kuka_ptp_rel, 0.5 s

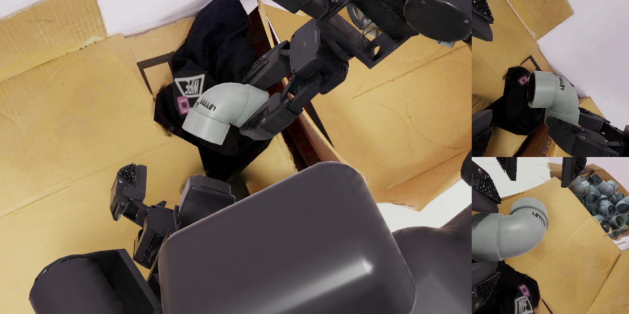R joints 5 -47 -5 -132 -56 75 31, 318 -150 177, 16 73 -66, 68 -57 -47, 58. L joints -27 39 -60 -147 67 68 56, 302 -26 191, 62 -45 -64, -74 -60 -30, 82. Camera 69 59 1149, 21 -16 -97, -62 -79 0

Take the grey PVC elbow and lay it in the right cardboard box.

R: PTP_REL {A1 12.23, A2 2.21, A3 -21.02, A4 -0.63, A5 -16.26, A6 7.90, A7 -11.83}
R: GRIP(42.3)
L: PTP_REL {A1 1.36, A2 2.79, A3 0.79, A4 -3.01, A5 0.93, A6 -0.44, A7 0.79}
